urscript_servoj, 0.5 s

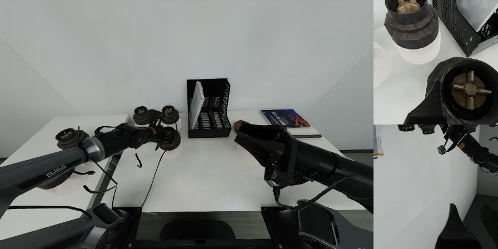R joints 59 34 -30 89 -2 97, 145 -80 348, 55 84 0, -83 54 12, 35. L joints -26 75 -42 2 18 -1, 317 147 142, 61 -29 -74, -44 -90 -1, 76. Camera 1 40 539, 68 3 -73, 0 -100 -3
servoj([1.0317, 0.5895, -0.5268, 1.5546, -0.0300, 1.6960]) # right
rq_move(165) # right
servoj([-0.4570, 1.3026, -0.7362, 0.0307, 0.3114, -0.0254]) # left
rq_move(61) # left

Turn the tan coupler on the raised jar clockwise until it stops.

rq_move(164) # right
servoj([-0.2995, 1.1474, -1.0446, -0.5413, 0.8600, -0.0299]) # left
rq_move(106) # left
